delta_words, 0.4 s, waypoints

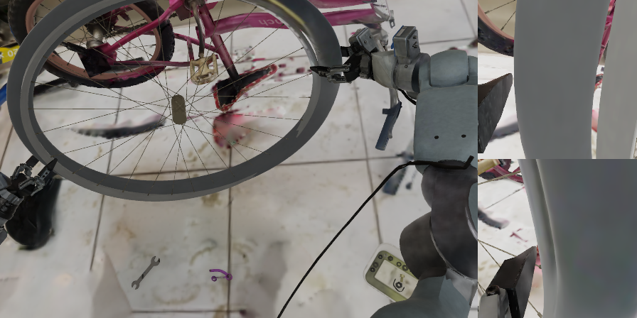R 88 707 588, -70 42 58, 66 8 74, 67. L -642 777 422, 58 -1 81, 76 -35 -55, 90. Camera 1068, -14 89 43, 99 16 0

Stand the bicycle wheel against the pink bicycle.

R down 2 away 2 tipnear 1 open 20 L right 1 down 6 near 1 tipnear 1 close 40
